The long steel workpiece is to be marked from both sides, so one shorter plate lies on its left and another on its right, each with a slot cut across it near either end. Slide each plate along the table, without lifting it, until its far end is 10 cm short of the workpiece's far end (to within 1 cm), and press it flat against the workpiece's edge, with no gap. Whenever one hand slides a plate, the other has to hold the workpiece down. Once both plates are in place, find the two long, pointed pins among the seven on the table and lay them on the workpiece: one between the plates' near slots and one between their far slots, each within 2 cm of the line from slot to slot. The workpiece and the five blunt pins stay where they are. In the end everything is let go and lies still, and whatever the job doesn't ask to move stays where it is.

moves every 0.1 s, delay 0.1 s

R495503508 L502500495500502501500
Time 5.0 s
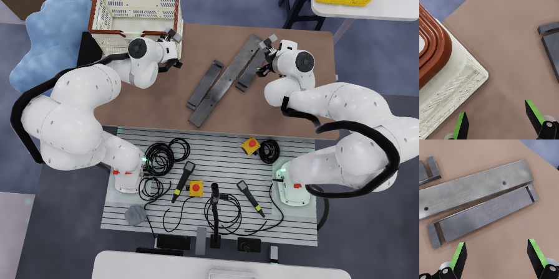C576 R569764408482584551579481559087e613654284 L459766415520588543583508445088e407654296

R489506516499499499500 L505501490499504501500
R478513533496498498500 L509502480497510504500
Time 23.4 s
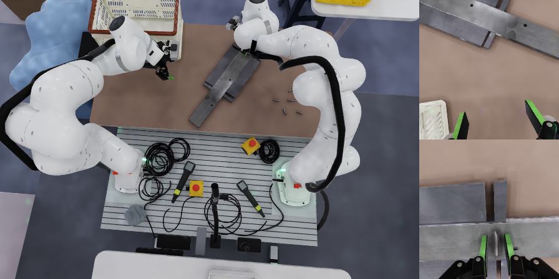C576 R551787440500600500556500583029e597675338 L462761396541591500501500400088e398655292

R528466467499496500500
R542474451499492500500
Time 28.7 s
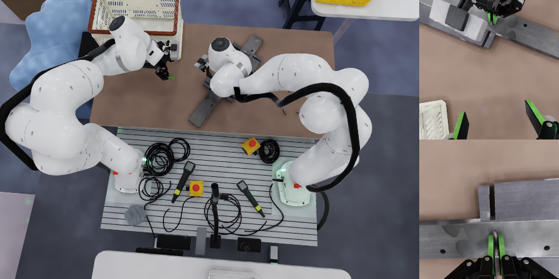C576 R515788387500600499556500583008e592664319 L462761396541591500501500400088e398655292

hold
hold
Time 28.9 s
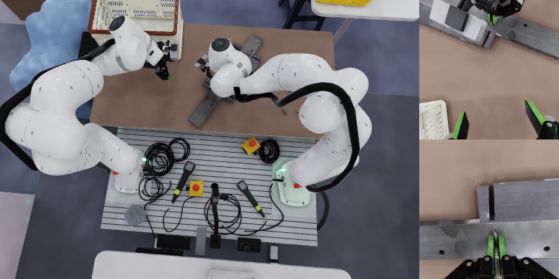C576 R515788387500600500556500583008e592664319 L462761396541591500501500400088e398655292

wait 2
R500500500500500500521
R500499500500500500521
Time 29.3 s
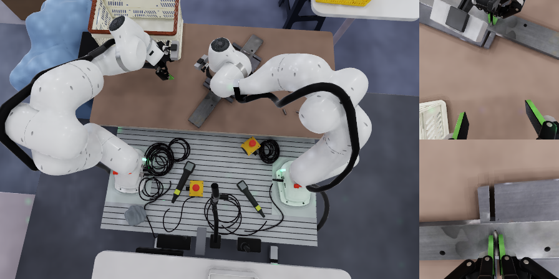C576 R515788387500600500556500583008e592664319 L462761396541591500501500400088e398655292

R500493500500500500520
R500487499500500500510
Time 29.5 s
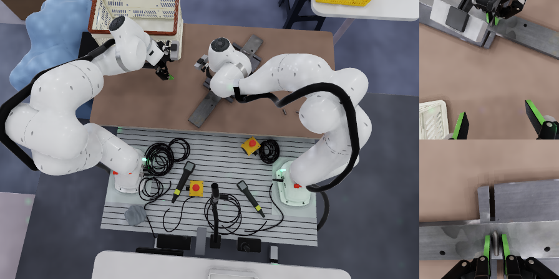C576 R515788387500600500556500583027e592664318 L462761396541591500501500400088e398655292

R503470496501500502540
R505459493502500504540
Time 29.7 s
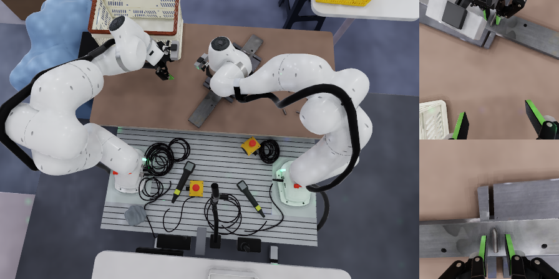C576 R515784387499600501556500583029e593662315 L462761396541591500501500400088e398655292

R514450486504500507540
R521450480505500508540
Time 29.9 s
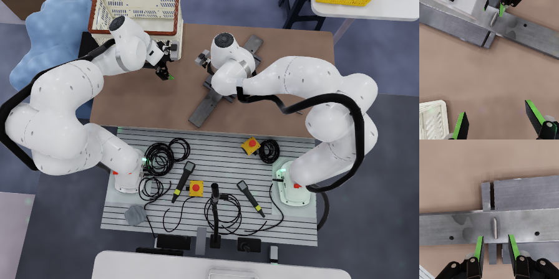C576 R516773385495600504556500583048e597658306 L462761396541591500501500400088e398655292

R522461478505500508539
R519473480504500507530
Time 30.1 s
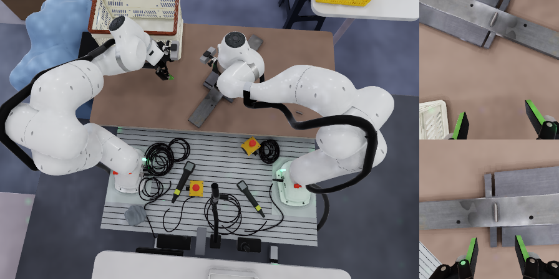C576 R521763381490599508556499583067e601655294 L462761396541591500501500400088e398655292

R509491490501500504521
R503499498500499502512
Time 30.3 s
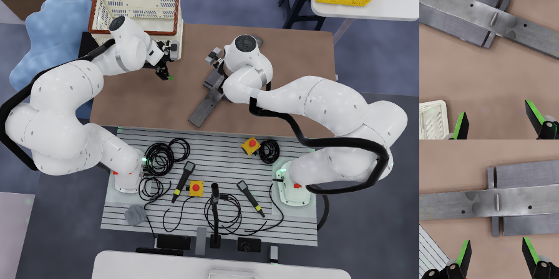C576 R524761378486599510557499582085e604654288 L462761396541591500501500400088e398655292

R498501500
R498500500
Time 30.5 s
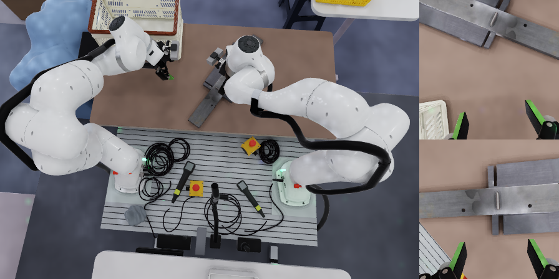C576 R523761378486599510556500583088e604654287 L462761396541591500501500400088e398655292

hold
hold
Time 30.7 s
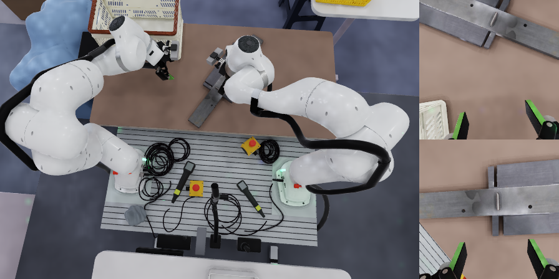C576 R523761378486599510556500583088e604654287 L462761396541591500501500400088e398655292

hold
hold
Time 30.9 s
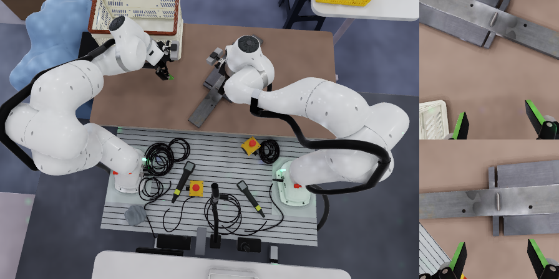C576 R523761378486598510556500583088e604654287 L462761396541591500501500400088e398655292

hold
hold
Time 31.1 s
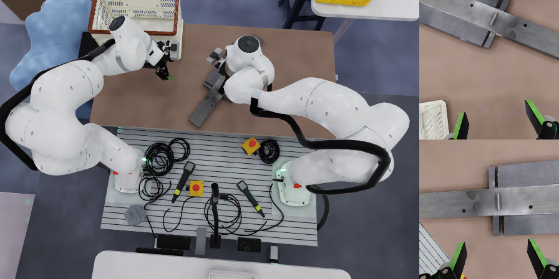C576 R523761378486599510556500583088e604654287 L462761396541591500501500400088e398655292

hold
hold
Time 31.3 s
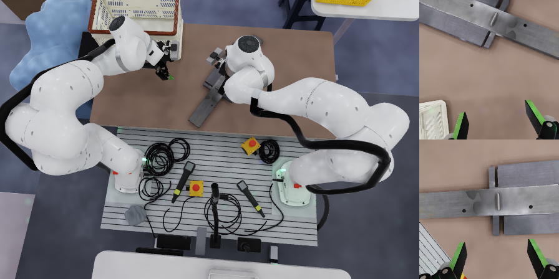C576 R523761378486599510556500583088e604654287 L462761396541591500501500400088e398655292

hold
hold
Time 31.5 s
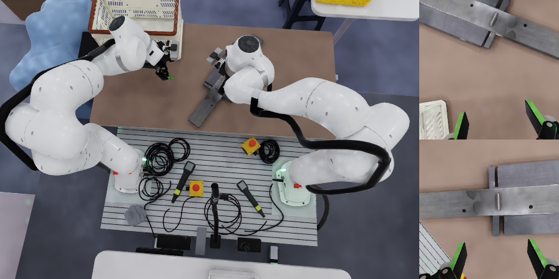C576 R523761378486599510556500583088e604654287 L462761396541591500501500400088e398655292

hold
hold
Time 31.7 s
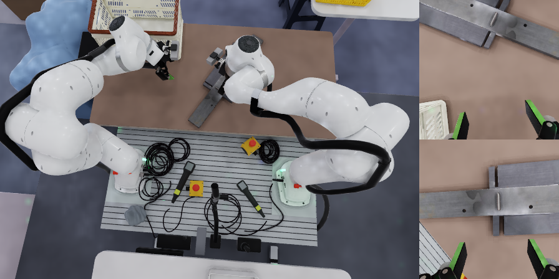C576 R523761378486599510556500583088e604654287 L462761396541591500501500400088e398655292

done
